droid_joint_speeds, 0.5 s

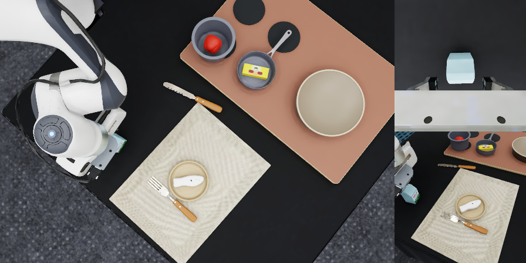R joints -11 11 -18 -144 8 154 2, 398 -237 104, -1 0 -100, -11 99 0, 65. Camera 625 -98 880, -6 6 -100, 77 64 -1

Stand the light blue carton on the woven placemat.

[-0.07, 0.26, 0.11, 0.03, 0.21, 0.21, -0.15, 0.17]
